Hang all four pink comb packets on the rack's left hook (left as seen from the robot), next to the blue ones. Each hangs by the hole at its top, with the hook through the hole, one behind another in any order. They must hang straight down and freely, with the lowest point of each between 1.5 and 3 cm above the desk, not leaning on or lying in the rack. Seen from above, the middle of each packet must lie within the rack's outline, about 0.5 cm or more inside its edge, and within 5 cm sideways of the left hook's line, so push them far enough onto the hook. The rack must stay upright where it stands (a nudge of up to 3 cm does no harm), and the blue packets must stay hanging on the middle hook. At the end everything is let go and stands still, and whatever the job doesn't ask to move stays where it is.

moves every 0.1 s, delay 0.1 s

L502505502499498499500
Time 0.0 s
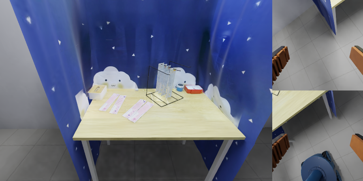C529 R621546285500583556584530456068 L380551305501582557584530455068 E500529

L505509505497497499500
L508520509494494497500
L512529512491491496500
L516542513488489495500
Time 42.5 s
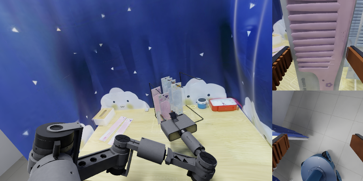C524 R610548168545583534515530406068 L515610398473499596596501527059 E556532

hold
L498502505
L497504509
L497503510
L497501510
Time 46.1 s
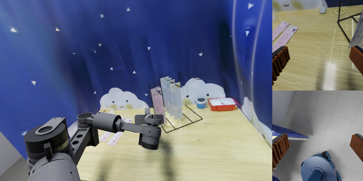C524 R610548169545583534515530406068 L483619407486561578597523500067 E556532

L448513519470506501500
L452513522473506500500
L456513522476506499500
L458513523477506498500
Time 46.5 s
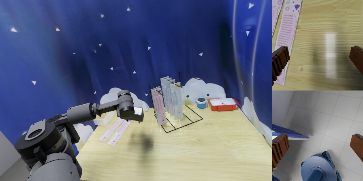C524 R610548169545583534515530406068 L462625414491588546595521477067 E556532

L459514523477505498500
L461516522478505498500
L463517522480505498500
L472516517484504498500
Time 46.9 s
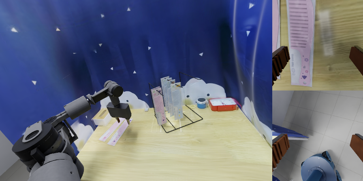C524 R610548169545583534515530406068 L444631424497599515592508463067 E556532

L481516511488503498500
L490512505493502499500
L496508502497501500500
L499504501
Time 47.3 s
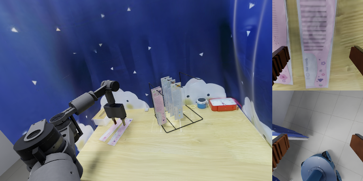C524 R610548168545583534515530406068 L436637428500600501591500458067 E556532

hold
hold
hold
L500505500
L499510501
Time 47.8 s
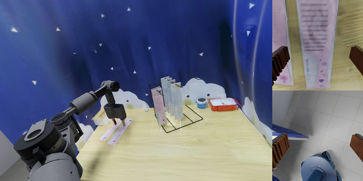C524 R610548168545583534515530406068 L436638428500600500591500458067 E556532

L499516501
L500521501500501500500
L500520500
L500516500
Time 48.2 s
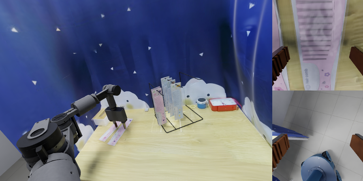C524 R610548168545583534515530406068 L436645428500600500590500457067 E556532

L500511500
L500508500
L500504500500500500481
L500501500500500500481
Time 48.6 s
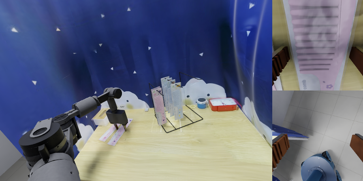C524 R610548168545583534515530406068 L436649428500600500590500457063 E556532

L500500500500500500490
L500500500500500500490
L500501500500500500490
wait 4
L501498500
L501495500
L505488499503499501490
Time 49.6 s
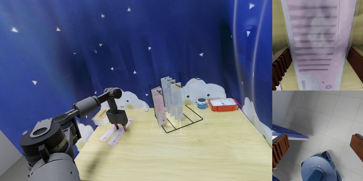C524 R610548168545583534515530406068 L436649428500600500590500457059 E556532

L509482497506497502490
L519476492512494503490
L529473488517492505490
L533474484519493505490
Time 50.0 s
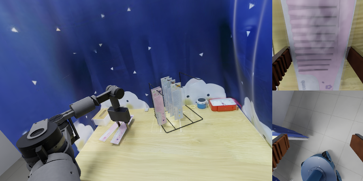C524 R610548169545583534515530406068 L443641426495599513593509464059 E556532

L534476482520492505490
L533477478521492504490
L534478475522492503490
L534478471523492502490
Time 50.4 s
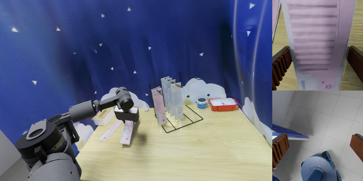C524 R610548169545583534515530406068 L457630418485590541596524484059 E556532

L535478467524493501490
L537478461526494499490
L540478456528495497490
L543480455529496496490
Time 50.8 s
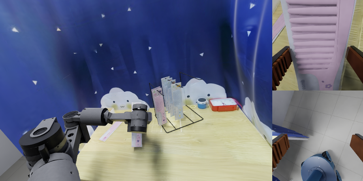C524 R610548169545583534515530406068 L472620403477569569596526507059 E556532

L546482455529497495490
L549486460528498495490
L552490465527499495490
L551493475524499496490
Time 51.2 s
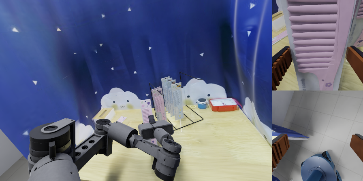C524 R610548168545583534515530406068 L492613388475534591597513521059 E556532

L549495485522499497490
L541496499518499497490
L536498507514499498490
L523498515509498499490
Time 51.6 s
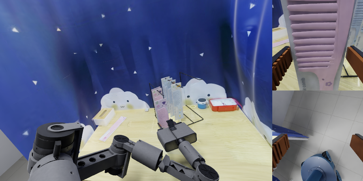C524 R610548168545583534515530406068 L510611384474507596597503526059 E556532

L512499518505499499490
L504499516
L501499512
L501500508
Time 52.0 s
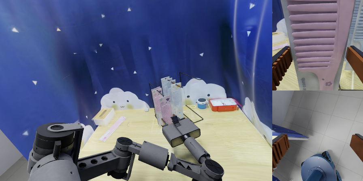C524 R610548168545583534515530406068 L515610391473500596596500527059 E556532

L500500505
L500500503
hold
hold
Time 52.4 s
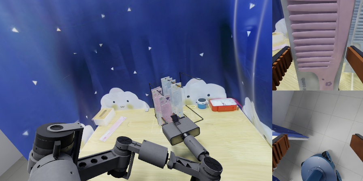C524 R610548168545583534515530406068 L515610392473500596596500527059 E556532

hold
L500500503
L500499507
L500500507
L500500506
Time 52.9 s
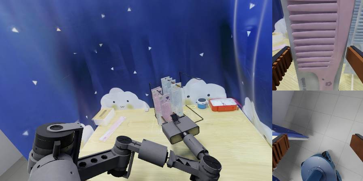C524 R610548168545583534515530406068 L515610394473500596596500527059 E556532

L500500505
L500500504
L499500503
L499501504
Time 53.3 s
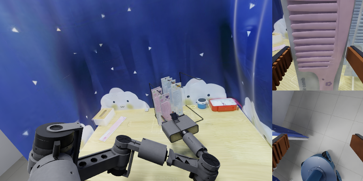C524 R610548168545583534515530406068 L515610396473500596596500527059 E556532

L499502505
L499502505
L499501503
hold
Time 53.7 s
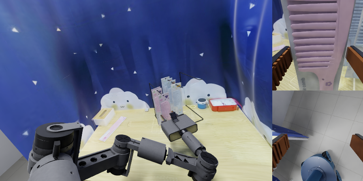C524 R610548168545583534515530406068 L515610398473500596596500527059 E556532

hold
hold
L499502504
L497504508
L497503510
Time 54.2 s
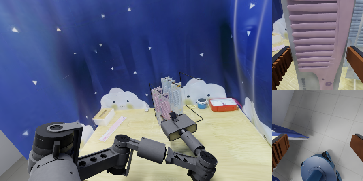C524 R610548168545583534515530406068 L515610399473500596596500527059 E556532

L497501511
L496500516
L495499521
L495499520
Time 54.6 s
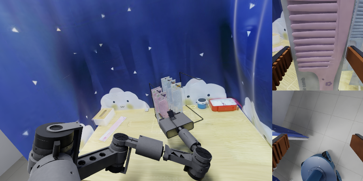C524 R610548168545583534515530406068 L513611405473500596596500527059 E556532

L495499519
L496500515
L497500512
L498500507500500501514
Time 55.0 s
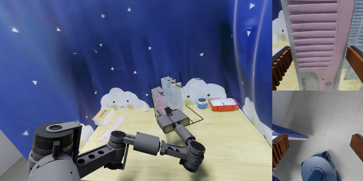C524 R610548168545583534515530406068 L511611411473500596596500527059 E556532

L499500502500500500510
hold
hold
hold
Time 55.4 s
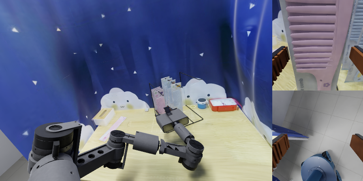C524 R610548168545583534515530406068 L511611413473500596596500527067 E556532

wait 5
L501500497
L502500495
L503500488
L504500481
L494503480493502503500
L484505482487503504500
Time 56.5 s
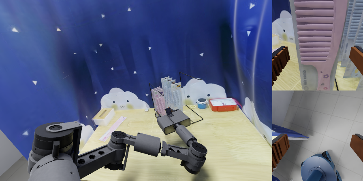C524 R610548168545583534515530406068 L511611407474502596596501526067 E556532

L469506488482503506500
L462507491478504507500
L451509499473504508500
L445510504469505510500
